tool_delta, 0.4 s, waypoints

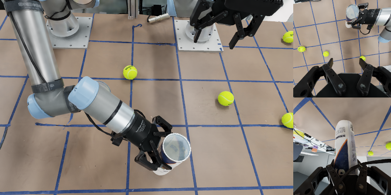R 108 518 108, 79 48 -38, 39 9 92, 74. L 189 317 345, -5 99 -9, -99 -4 14, 88. Camera 701, 5 87 50, 100 -6 0

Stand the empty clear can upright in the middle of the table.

R484520528493492509459
